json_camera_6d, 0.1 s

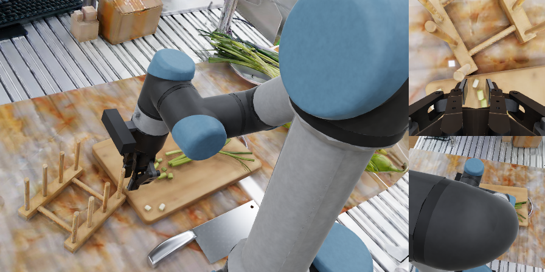R -152 85 955, -35 71 61, -49 -69 53, 28. Camera 803, 23 -69 -69
{"arm": {"position": [-0.152, 0.085, 0.955], "rotation": [-0.801, 0.114, -0.588, -0.488, -0.693, 0.531], "gripper": 0.028}}

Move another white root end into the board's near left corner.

{"arm": {"position": [-0.153, 0.089, 0.957], "rotation": [-0.802, 0.115, -0.587, -0.488, -0.692, 0.532], "gripper": 0.028}}
